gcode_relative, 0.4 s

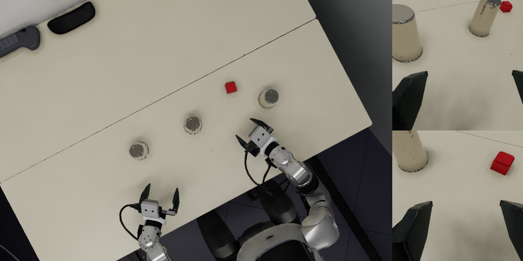R 318 -124 78, 81 27 -53, 33 -94 3, 62. L 286 181 97, 66 -62 -42, -59 -78 22, 82. Camera 330 39 1485, 4 -2 -100, -50 -87 0

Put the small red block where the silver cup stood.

T1 G91 G1 X-0.4 Y0.1 Z-0.7 A0.1 B0.2 C0.2 S62.3
